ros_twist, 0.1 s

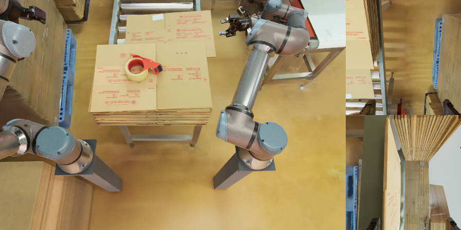R 750 -322 862, -9 99 -8, -1 7 100, 87. L 379 463 1274, 49 0 -87, 0 100 0, 87. Camera -287 -17 1898, 42 -2 -91, -2 -100 1

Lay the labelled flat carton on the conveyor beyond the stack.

finished: true
